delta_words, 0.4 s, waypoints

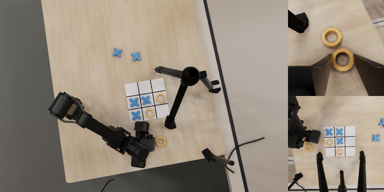R 22 1364 -8, 56 82 -5, -9 0 -100, 37. Camera 1382, 0 99 15, 100 0 0

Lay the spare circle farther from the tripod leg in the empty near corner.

R left 13 up 29 away 37 ccw 2 close 13
